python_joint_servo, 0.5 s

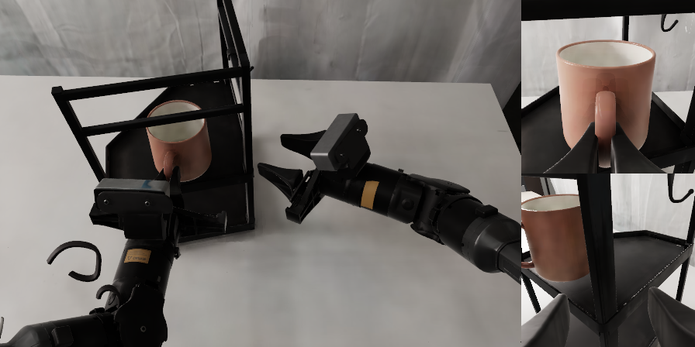R joints 21 91 -52 -67 -46 50, 363 -23 239, 49 85 -20, 86 -50 -1, 57. L joints -60 80 -35 -72 -60 46, 321 120 241, 99 -3 -14, -4 -100 -2, 10. Camera -6 -10 707, 59 2 -81, 3 -100 0
right.servo_j([0.367, 1.591, -0.901, -1.164, -0.804, 0.874])
right.gripper.move(0.057)
left.servo_j([-1.046, 1.388, -0.605, -1.265, -1.048, 0.811])
left.gripper.move(0.010)

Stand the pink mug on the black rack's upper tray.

right.gripper.move(0.056)
left.servo_j([-0.967, 1.559, -0.713, -1.247, -1.116, 0.733])
left.gripper.move(0.000)
